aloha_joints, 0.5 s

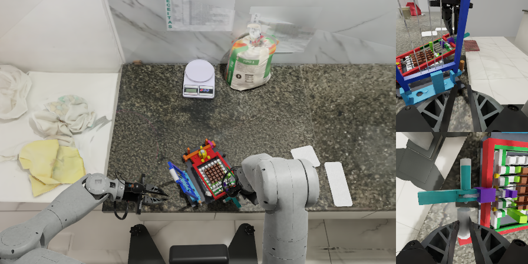R joints 49 -94 -90 -117 65 -11 14, 348 -179 94, 6 3 -100, 88 47 7, 16. L joints 21 -21 17 -95 -57 -22 -51, 330 110 112, -3 -92 -38, -100 4 0, 18. Camera 8 12 1236, 47 -2 -88, -2 -100 2
[0.362, -0.363, 0.290, -1.656, -0.996, -0.384, -0.898, 0.22, 0.851, -1.635, -1.572, -2.051, 1.131, -0.199, 0.243, 0.19]

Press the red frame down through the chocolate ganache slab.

[0.362, -0.363, 0.290, -1.656, -0.996, -0.384, -0.898, 0.23, 0.785, -1.641, -1.576, -2.024, 1.128, -0.183, 0.225, 0.00]
